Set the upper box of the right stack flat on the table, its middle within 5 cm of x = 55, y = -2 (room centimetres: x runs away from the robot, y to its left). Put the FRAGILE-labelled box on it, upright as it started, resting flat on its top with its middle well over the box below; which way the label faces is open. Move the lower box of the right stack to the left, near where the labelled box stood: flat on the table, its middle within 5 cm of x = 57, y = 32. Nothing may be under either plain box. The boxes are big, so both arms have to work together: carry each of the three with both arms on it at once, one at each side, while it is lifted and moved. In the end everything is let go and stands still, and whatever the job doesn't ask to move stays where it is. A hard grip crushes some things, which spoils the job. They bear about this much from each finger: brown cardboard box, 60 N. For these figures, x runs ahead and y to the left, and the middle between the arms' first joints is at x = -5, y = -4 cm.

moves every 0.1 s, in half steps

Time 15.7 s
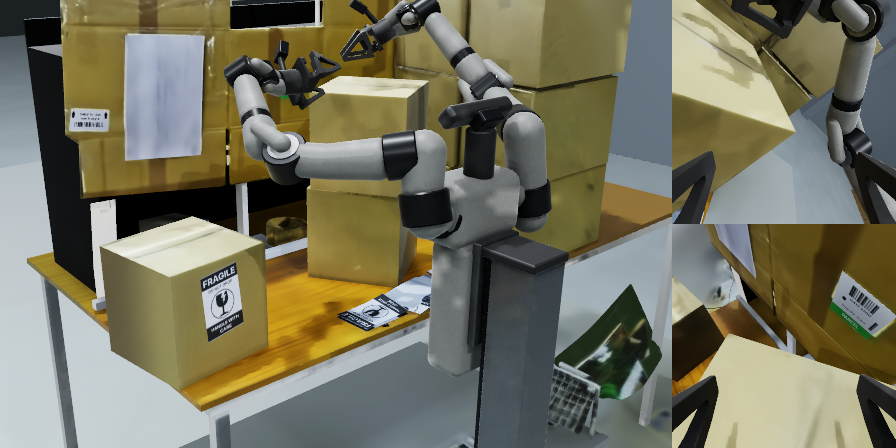C520 R506574770415553497499505600089e590586708 L498579722581506558543427447090e476599620

R624534585484536494500 L560484544490490534500
R624534579485534496500 L556486542490488534500
R619530570487532497500 L552488538492486532500
R596526553490528497500 L544490529494490526500
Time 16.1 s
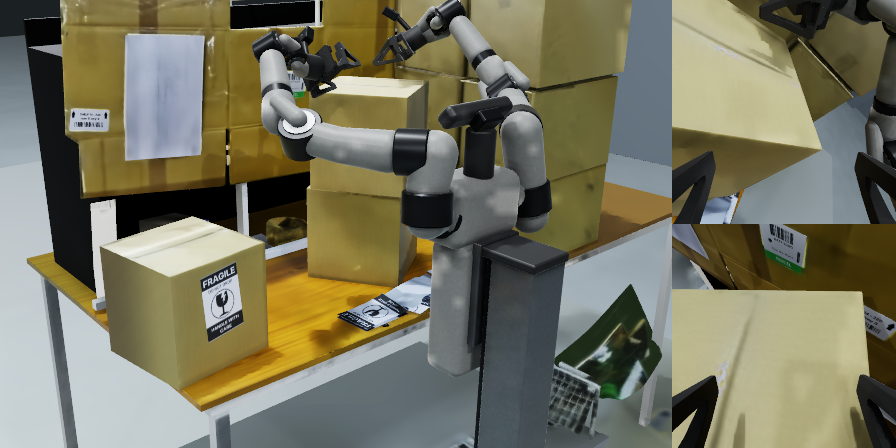C520 R528581785418556510521513597089e599587709 L507578730572527564563435457090e482589625

R578522541491522498500 L532490521496492520500
R539510519494512501500 L517494511498496512500
R515504504 L510496503
R504500501 L504496501
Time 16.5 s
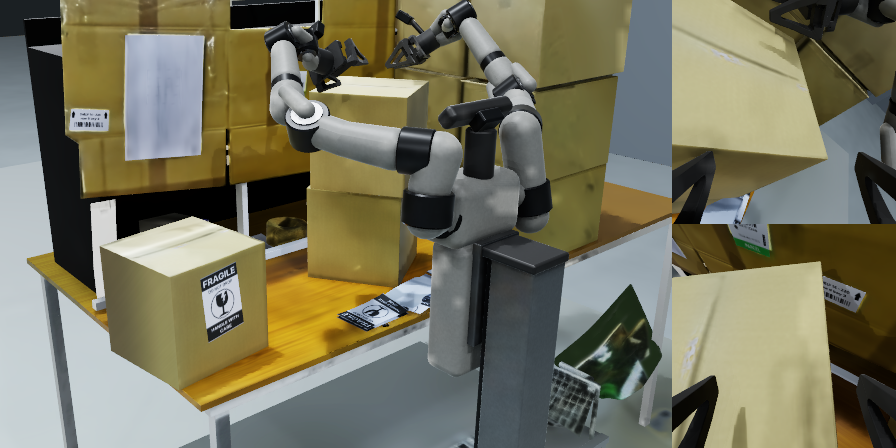C520 R535583789419556515528516595089e602587709 L510577732568533565568439460090e485586627

hold
hold
L503498500
hold
hold
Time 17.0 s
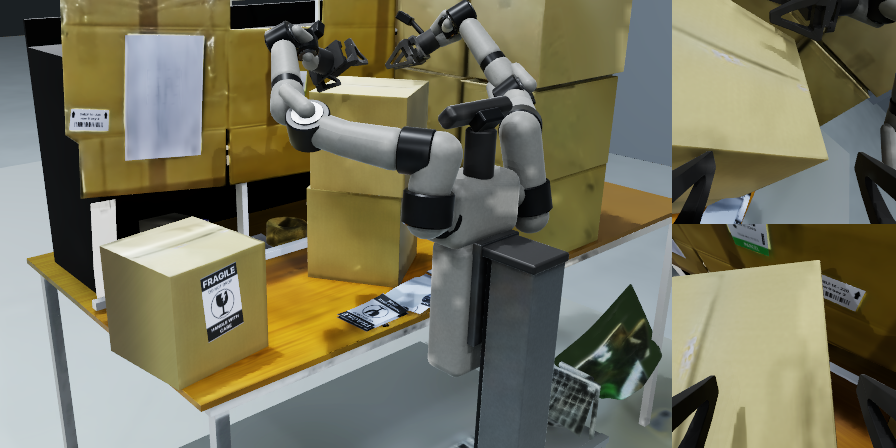C520 R535583789419556515529516594089e602588709 L510577732568533566568439460090e485586626

hold
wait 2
R505518497493502499500 L506524499500498503500
R514536496484504497500 L509550502499496507500
R511550499481504497500 L510566500496496507500
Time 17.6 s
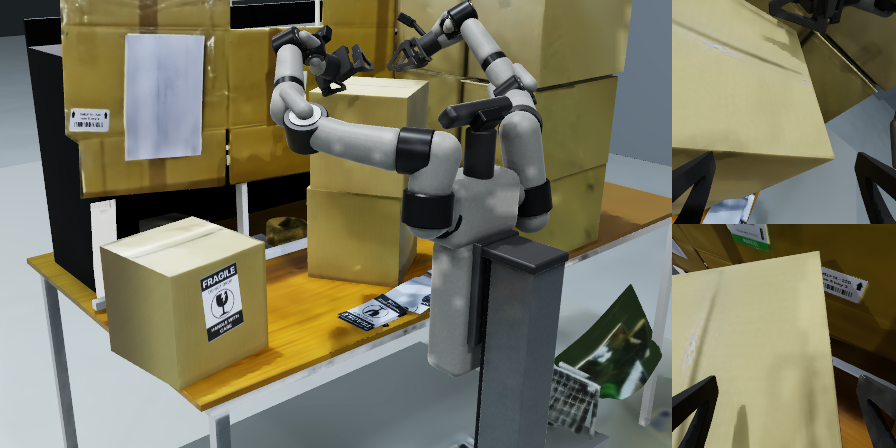C520 R537585788419557513531522593089e603588709 L513582733567535566571442459090e484587625

R504556501480504499500 L492564501496494505500
R493548486478502498500 L493548496500496503500
R486534473477500496500 L501536493503500503500
R481520466481496497500 L502530494505502504500
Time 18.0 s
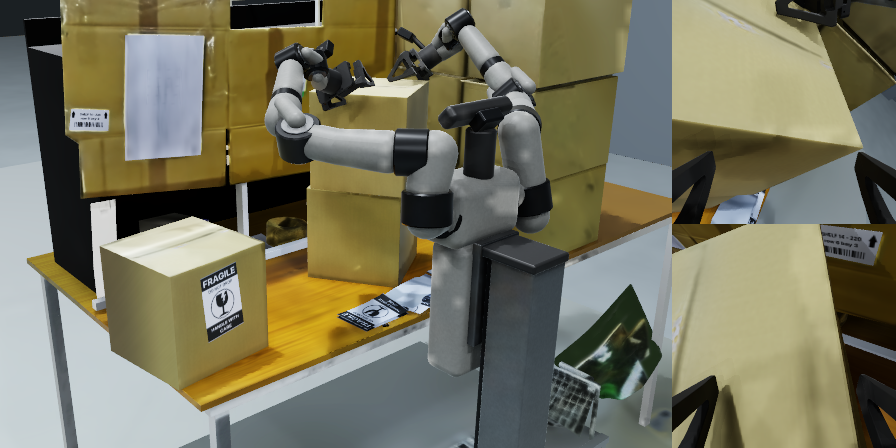C520 R537594786420560507533535588089e603589710 L514590732565536567573445460090e480591622

R477510465486494499500 L500530500505502504500
R475510464490496500500e504494495 L508522512
R469508462494496501500e514502499 L513512521
R478508474 L510504516
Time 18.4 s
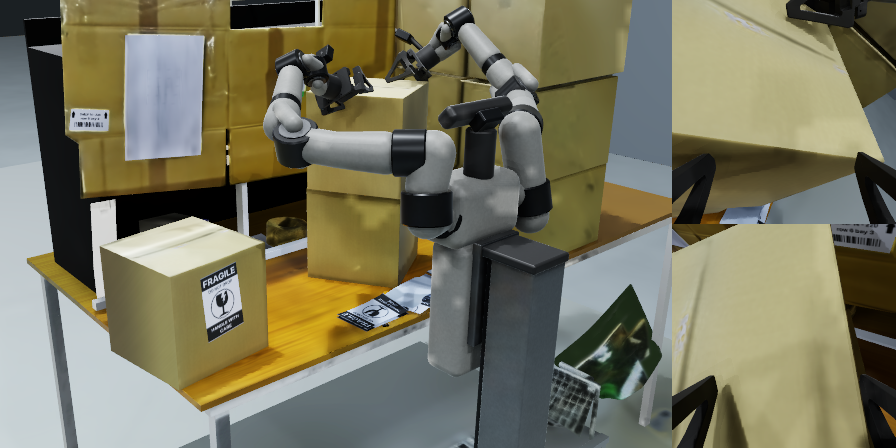C520 R536594782421561506535537586090e604588709 L513593734564536568574446459090e479593622

R478506479496492502500 L514504509
R477504481496492502500 L513506503
R477504481496492502500 L513504503
R477504481496492502500 L513504503
R477504481495492503500 L513504503
R477504481496492502500 L513506503
R477504481496492502500 L513506503
R477504481496492502500 L513504503
R477504481495492503500 L513504503
R477504481496492502500 L513504503
R477504481496492502500 L513504503
R477504481495492503500 L513504503
R478490479496492502500 L512492502
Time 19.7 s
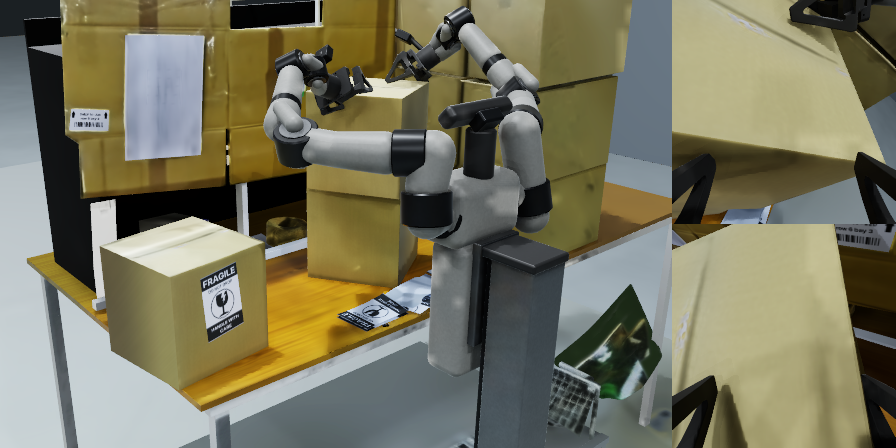C520 R536594782421562506536537586090e604588709 L512593734563536568574446460089e480593623

R478476479496492502500 L512478502
R483460470496492502500 L511460499500506503500
R488442464497492503500 L509444495503510505500
R498448452499490504500e512464473 L511452486506514505500
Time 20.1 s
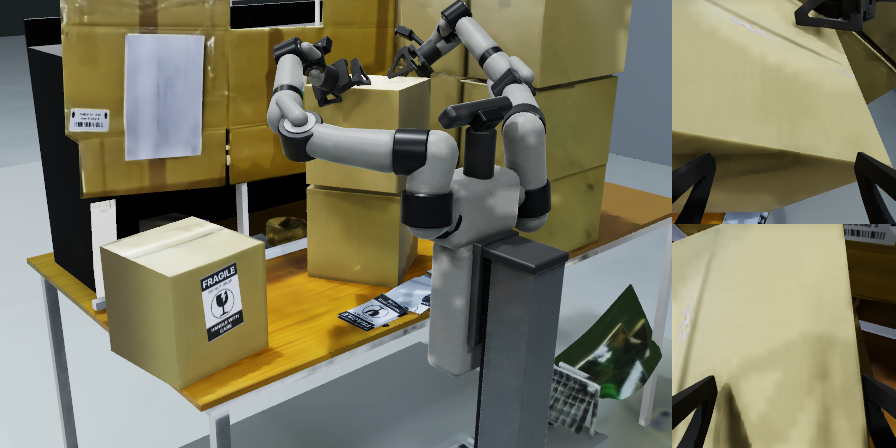C520 R537590780422563504536539585090e602583706 L511587734564539566575448458089e482590625

R506464443499488507500e548482480 L511478481505514507500
R502480457499490507500 L513496487502510501500
R491488477499492504500 L518494494501506498500
R482496485500494503500 L518492497503506497500
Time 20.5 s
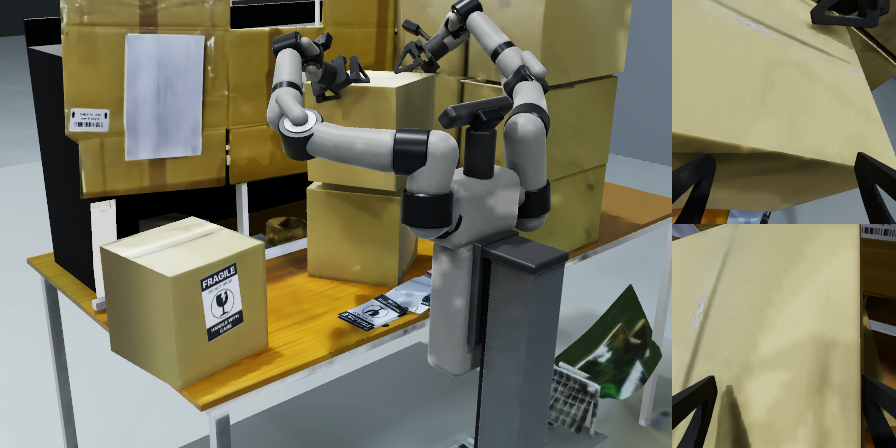C520 R540587775421562503534540585090e608581703 L510587732565541564575451456089e482590625

R482496485500492503500 L517492498503506497500
R482494485500492503500 L517492498
R482492485497492503500 L517492498
R483494486499494502500 L517494498
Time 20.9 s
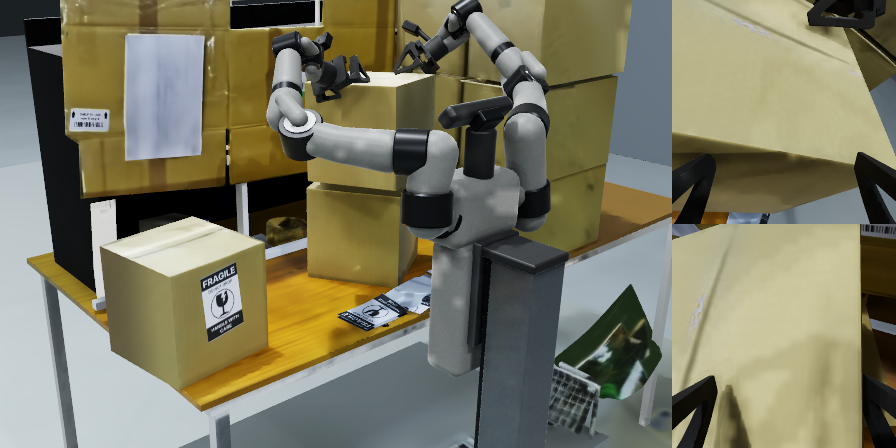C520 R540588775421562502534540585090e607581704 L511586732565540564575451455089e482590625

R483492486500494503500 L514494499
R483492486500494503500 L514494499
R483492486500494503500 L514494499
R483492486500494503500 L514494499
R483492486500494503500 L514494499
R483492486500494503500 L514494499
R483492486500494503500 L514494499
R483492486500494503500 L514494499
R483492486500494503500 L514494499
R483492486500494503500 L514494499
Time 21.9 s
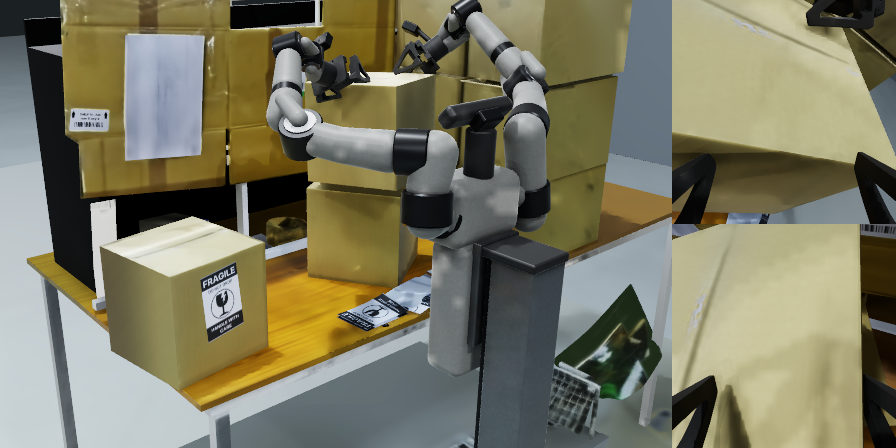C520 R540588775422562502534540585090e608581704 L511586732565540564574451455089e482589624

R478480467501484511500 L503484484499502502500
R473468444502476520500 L491474470496500505500
R461464413500464526500 L470466442494494508500
R450470391498456527500 L461464421491490508500
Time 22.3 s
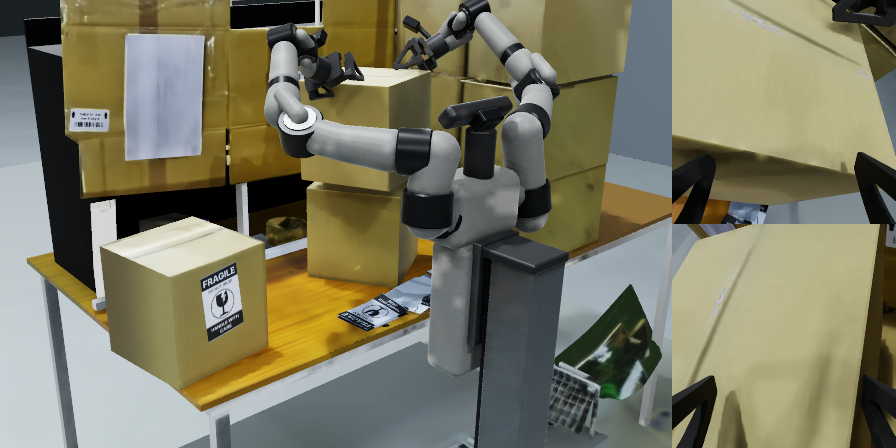C520 R537583765415552491517543589090e614583704 L505584724561546564578451461090e482587619

R435484378495454525500 L450478404491486508500
R430496377493454521500 L448488400494484508500
R423496377494458516500 L447494394495480506500
R419492376497462513500 L449492393496478505500e524466374
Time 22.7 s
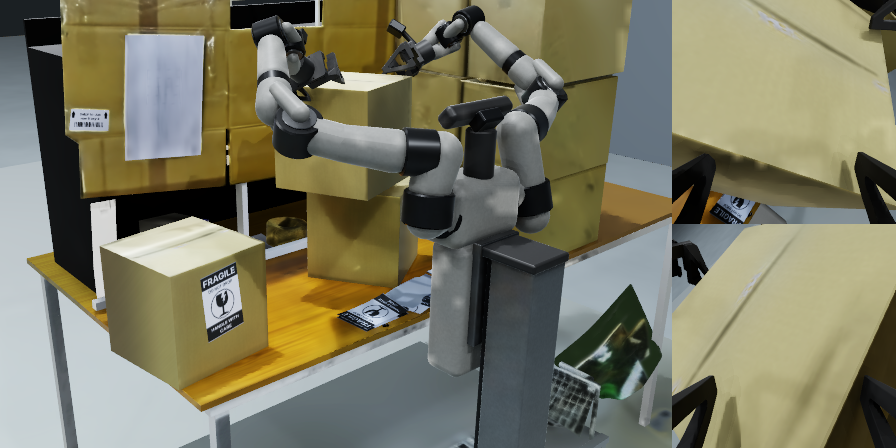C520 R525582744415542468489546588090e619587705 L492584703549554568585453476090e481582598

R419492376501468508500 L454488389500478503500e538466370
R420498374502470504500 L459482386503478503500
R425518378501474496500 L464500393502478501500
R429536382502478491500 L466524399497480500500
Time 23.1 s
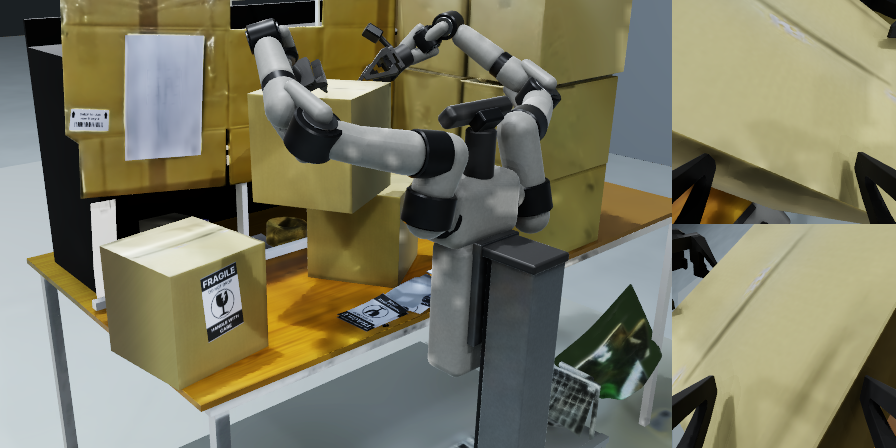C520 R511584724421543456477546586090e615588706 L482586681535557574589455492090e489578576

R449570408501488483500 L474568434494488498500
R465594432501494477500 L480596468494494495500
R476610457499500473500 L484616497491502492500
R475610464499504476500 L482624506488506493500
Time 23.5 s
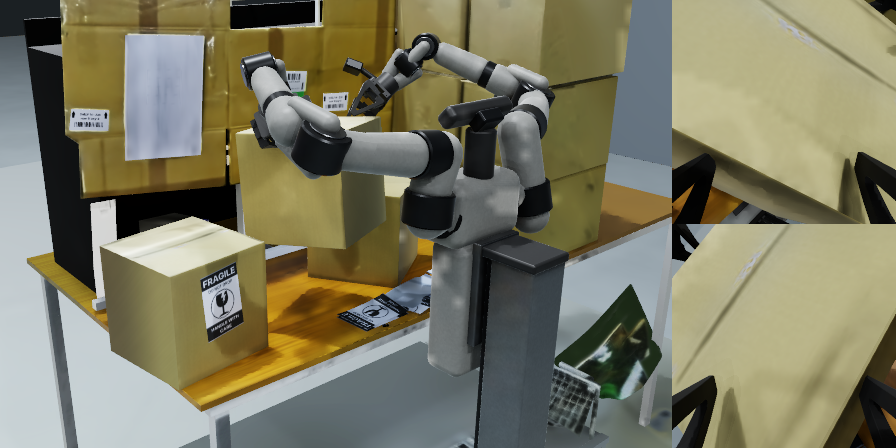C520 R506606715430557457487549586090e612590707 L476605674532562571589454500090e491581567

R469606474499506479500 L472614518490510497500
R463600479499508479500e463526516 L469612521490512497500
R451594490500510482500e449530520 L456606534487510497500
R446596497500514482500 L451600543485508496500
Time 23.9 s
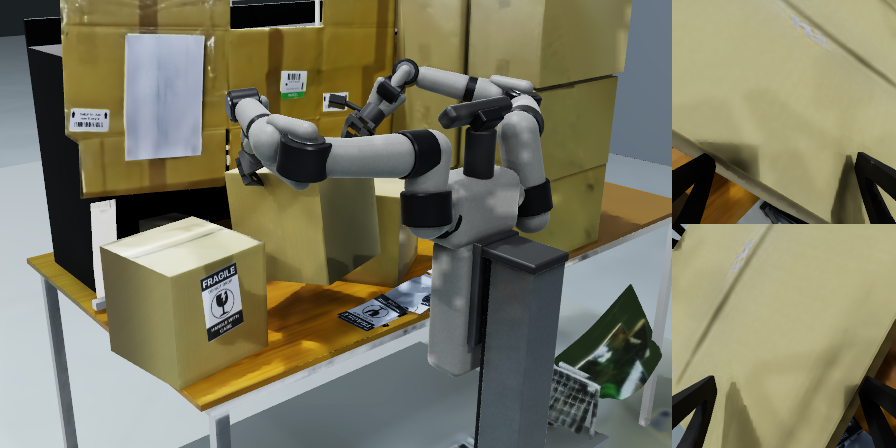C520 R499627715437569463502549587090e605593710 L466628678535569563589454500090e483588574

R435594509503516481500 L447590555484504497500
R431586518504518483500 L446586562483502499500e442566592
R435574519505516488500 L460582555483500502500e454564584
R450576516502512488500 L476586545482498500500
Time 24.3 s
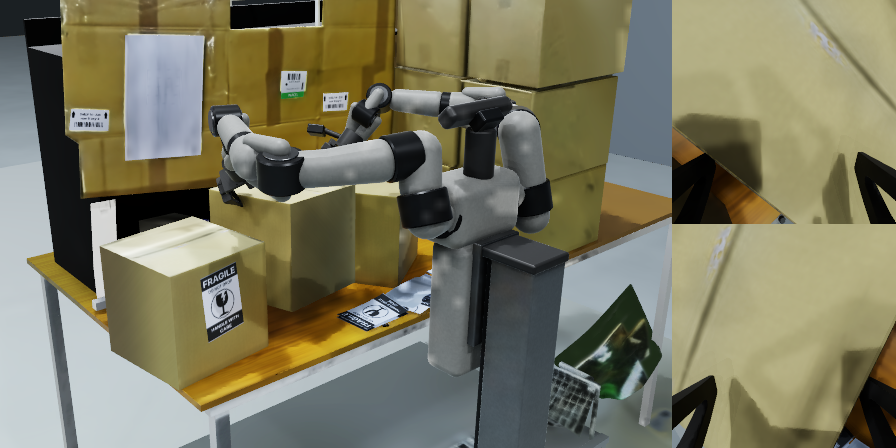C520 R489645720443578473519545587090e592598711 L454644688533577555590457507090e473598590

R464566509500508490500 L493580530481500497500
R472558505499504492500 L497560529487500500500
R479544501498502496500 L503542521493500499500
R483536496498500499500e480506496 L504536517496502499500
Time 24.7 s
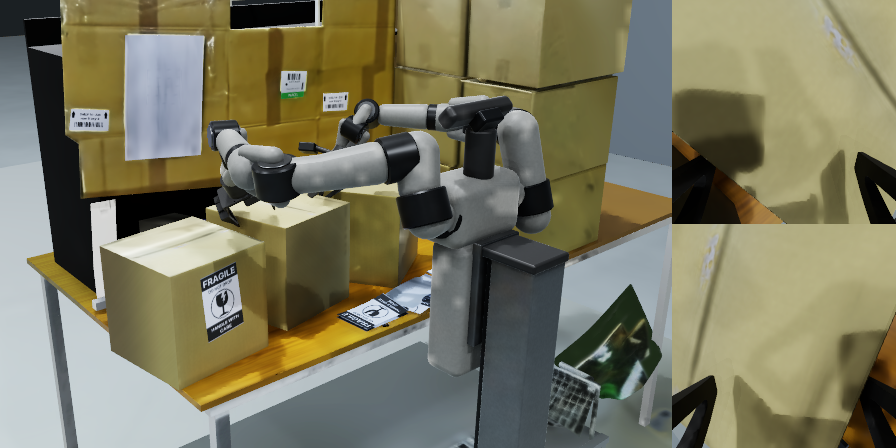C520 R485655723446581475526544586090e585602712 L452656692531582548590459513090e471603598

R486530491e487500494 L507534511
R489528491 L514532509498502496500
R504520501500500500500 L506522499
R515514507 L496516489
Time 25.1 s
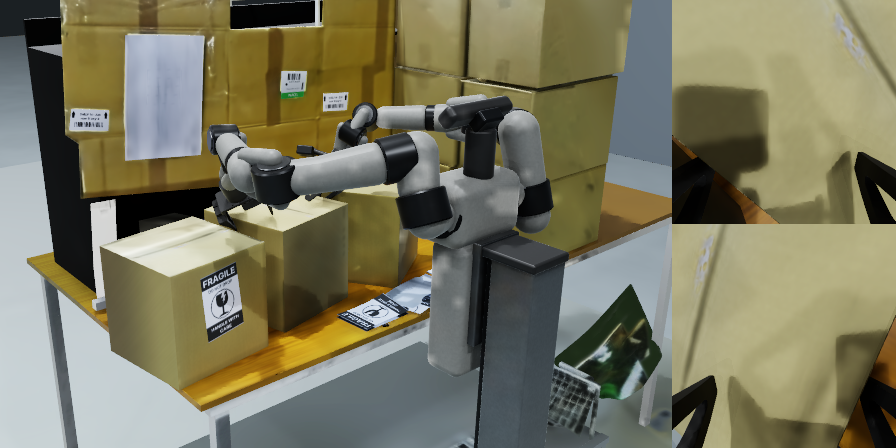C520 R484657723446580476525543587090e584602711 L451658692530583548591460512090e471605599

R526510516498500496500 L491512482
R531510526 L482510478497500497500
R523510522 L483510480
R514508517 L486510486
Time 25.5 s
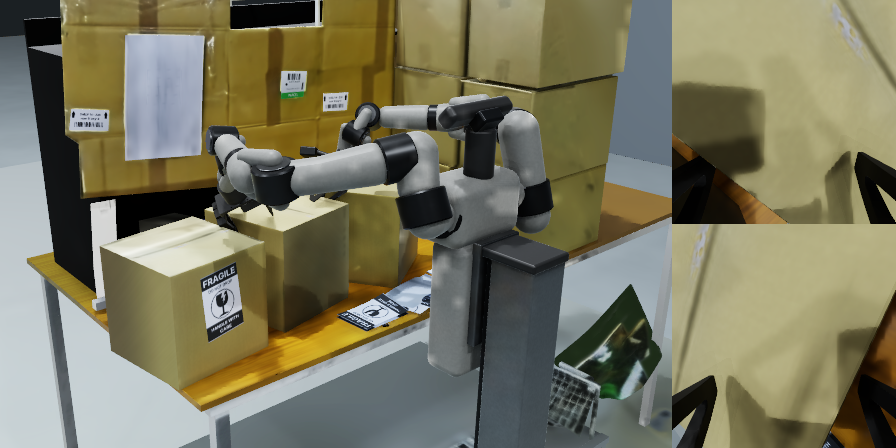C520 R486658723447580473523544586090e585602711 L451659691534581547590457509090e471605598

R511508515 L487508487e503492500
R511510515 L487510487496496502500
R511510515 L487510487496496502500
R510508510 L486506489
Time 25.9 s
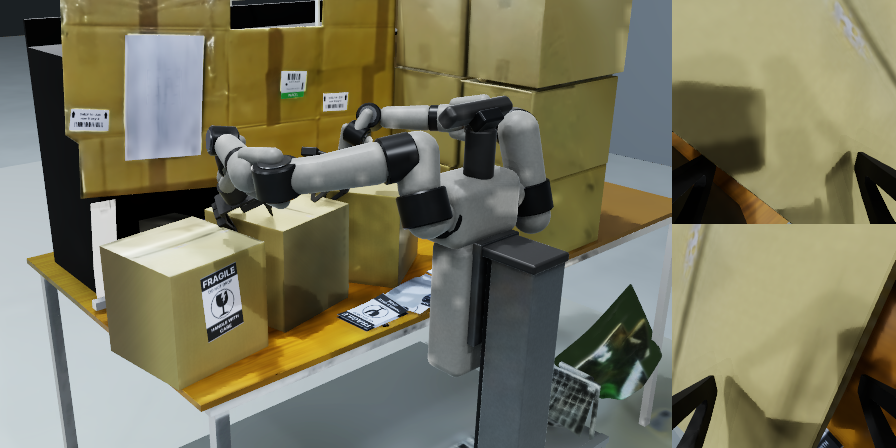C520 R487659724447581473524544586090e586602711 L451659691534582547590458509090e471604599

R505504507 L489506491
R503504505 L492506494
L494504495
L497504495
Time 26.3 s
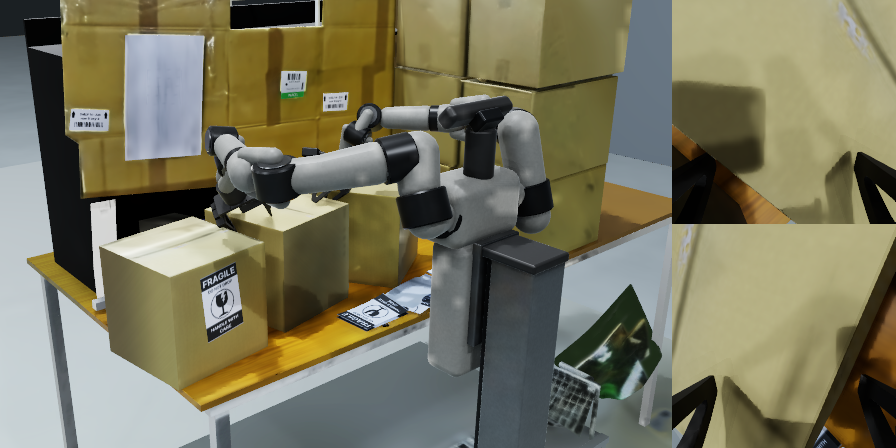C520 R488659725447581474525544586090e586602712 L450659691533582547590457510089e471604599

L497504495
L497504495
L497504495
L498504496
L497502497
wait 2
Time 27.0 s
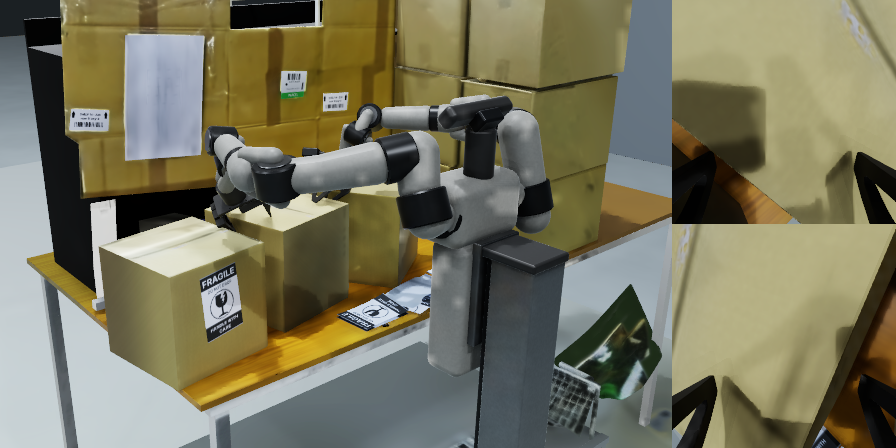C520 R488659725447581474525544586090e586602711 L450659690533582547590458510089e471604598

R500474500503500503500 L500478497503500503500
R503450500506498505500 L498452496506502505500
R505418509508498512500 L508418506512510510500
R507396516510498516500 L522392521518516512500
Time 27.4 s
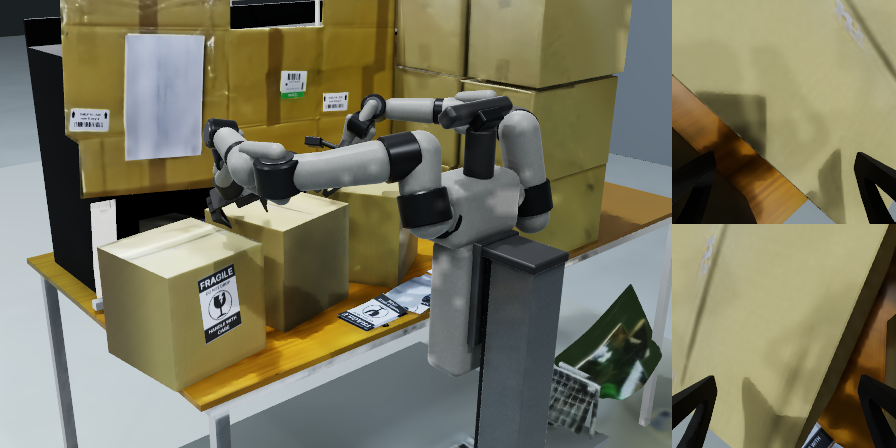C520 R489650727444580478523541588090e590599711 L449653688530583548592462509089e472601596

R528424567509510518500 L570412560518534515500
R543458611509518518500 L607446584516548518500
R554490638507524516500e547526515 L636476597512554517500
R557504641506524515500e538534516 L645488594508552515500
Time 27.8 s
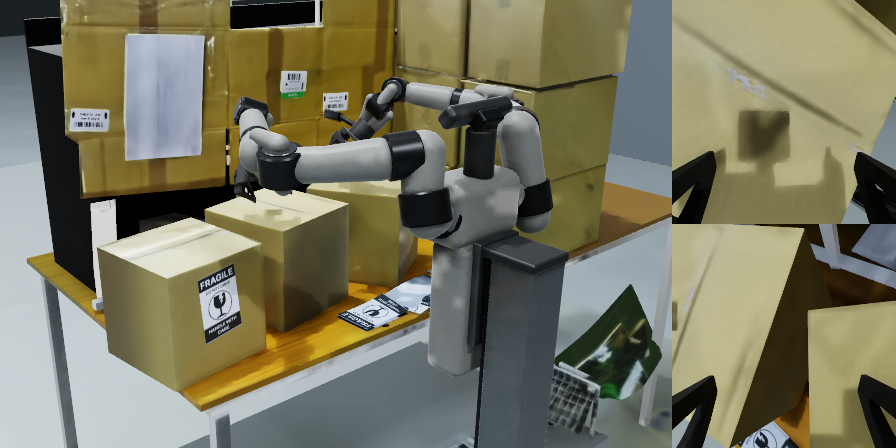C520 R497640749433573492529537588090e598598712 L465646700532584545595474482089e473599601

R560510628501520514500 L639486589509544518500e499518570
R566506625501518514500 L642486586510544519500e504520573
R572504620503516515500 L647494583512542517500
R578502616504514514500 L646508577510540519500
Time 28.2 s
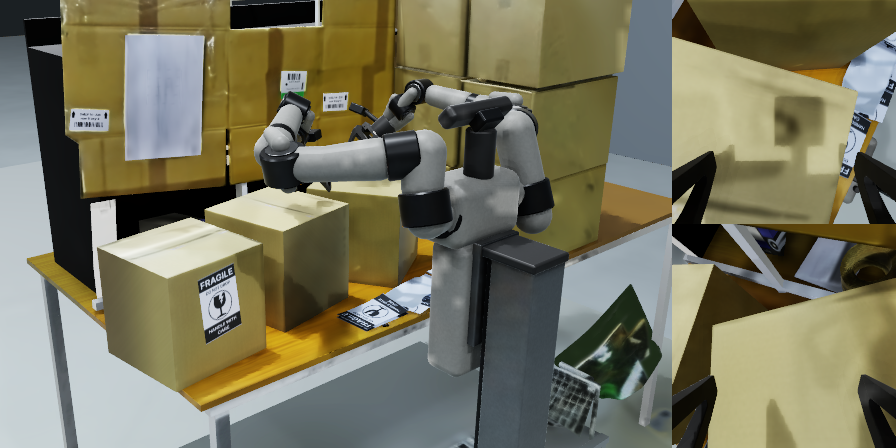C520 R511642775426567502537537585090e603602713 L488647715530586540590488457089e474602615

R582508604504510511500e521526509 L645506573513538519500
R583510594504506511500e518528510 L644504570516538518500
R569516565502502510500 L617500556514530514500
R555520546502502504500 L598500542511524509500
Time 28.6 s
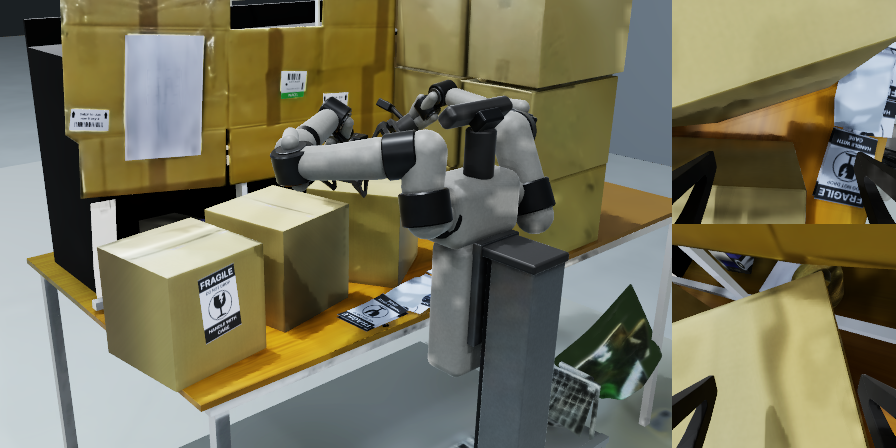C520 R527644793423563509539536585090e606605715 L510651726527588540580502440089e478605627

R525510520 L559492526507514504500
L531486513504506501500
R488490493501496506500 L515484507
R488492493499496504500 L515484504
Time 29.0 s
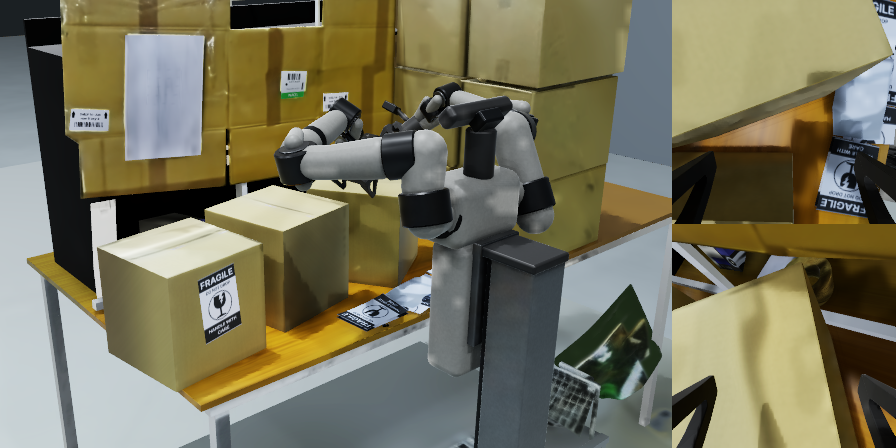C520 R529645794422562509539536585090e606606715 L514652728527588540578505438089e480605630

R494496495 L515484504504504498500
L517484504504504498500
L513488503
L512490502
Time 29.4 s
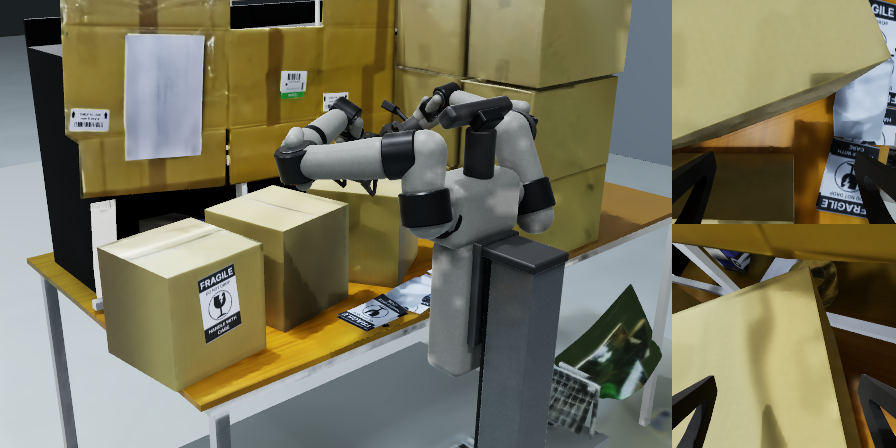C520 R528644794422562509538536585090e606606715 L514651729527587541578505438089e480605630

L507496501
L506498499
hold
hold
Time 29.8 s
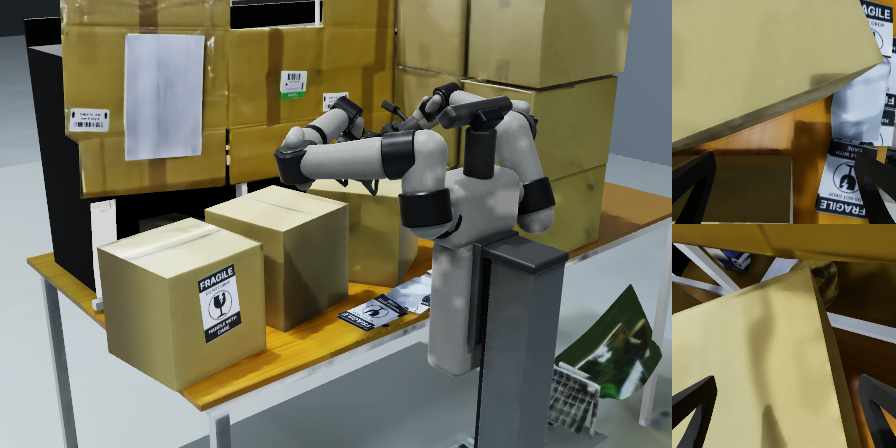C520 R528644794422561509538536585090e606606715 L515650728528587541577505437089e480605630

hold
hold
R500524500498498499500 L497518500
R500548497496498499500 L497536500498500499500
R500564497493498499500 L497556497
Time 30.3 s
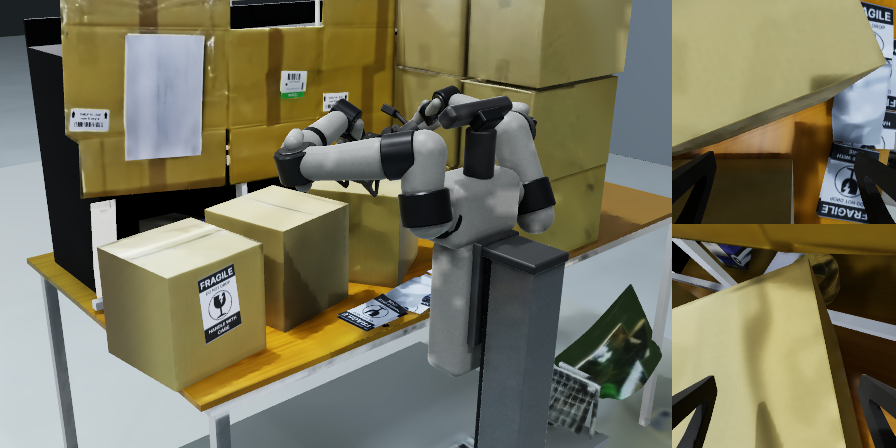C520 R528648794422562507537538585090e606608715 L515653729528586542577505437089e479607631

R501568498491498498500 L496568499496498499500
R498550493491496498500 L501558508
R495534488491496498500 L506544518
R492522485494496498500 L509534523
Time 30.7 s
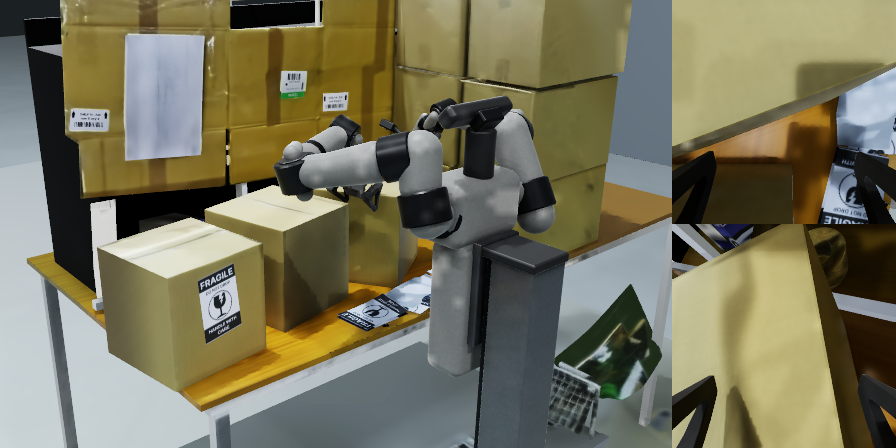C520 R528657793422563502536542583090e604611716 L516662731528587541578504437089e480612633

R493518484494496498500 L508532522
R492512475 L510522526
R490510468 L513514529
R490508474 L512506520
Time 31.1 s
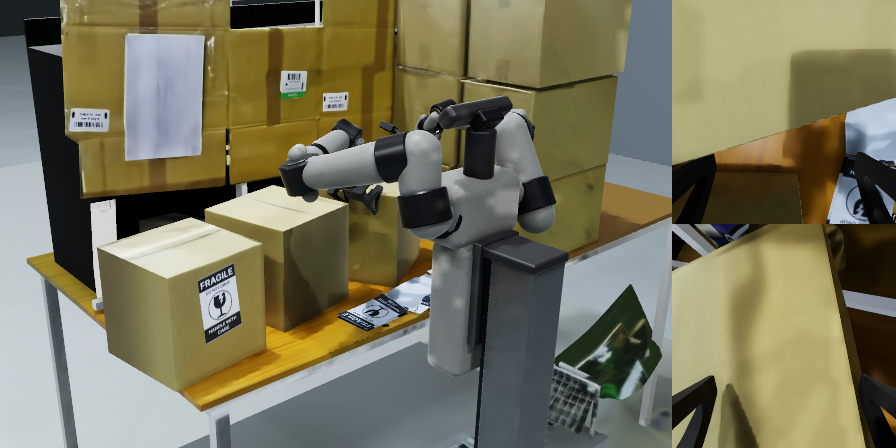C520 R529658791423564504538541583090e606611716 L516665735527587541579504439089e482613636

R484506476496496502500e507512501 L515502510
R478506477495494503500e500514503 L515502504
R479510475493494502500 L513500503
R478506477495492503500 L513500503
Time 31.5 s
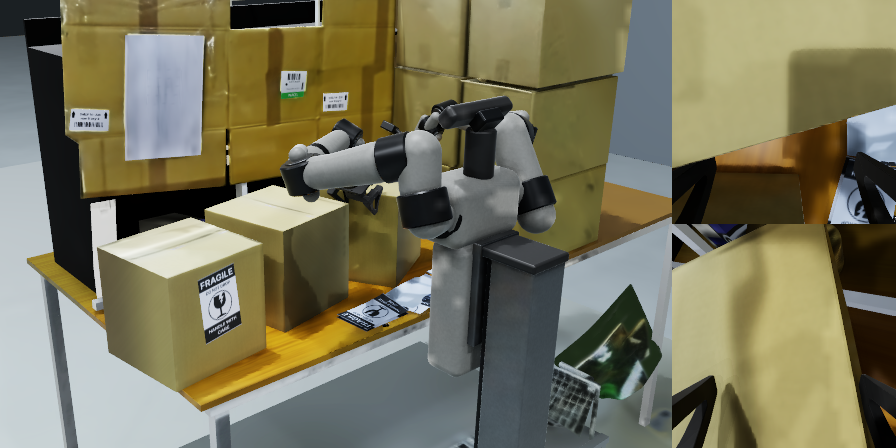C520 R529658791423564504539541583090e607612716 L516666736527587541579504439089e482613637

R478506477495492503500 L515500504
R479506478496494502500 L512500505
R479506478496494502500 L513500503
R479506478495494503500 L513500503
